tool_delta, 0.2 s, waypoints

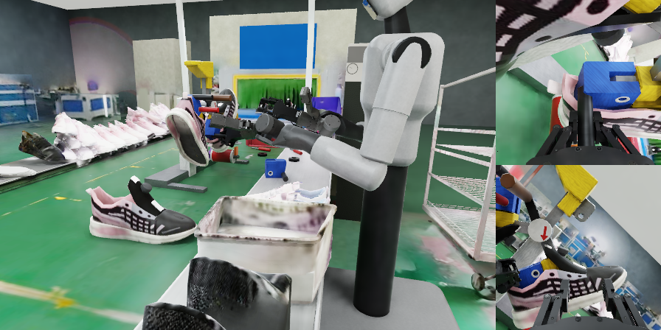R 56 84 1226, -95 -31 12, 30 -68 67, 38. L -95 199 1198, -64 25 73, 16 -88 44, 17. Camera 328, 0 25 97, 100 -1 0

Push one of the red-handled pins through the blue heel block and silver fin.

R440511478498493510501 L500500500500500500483
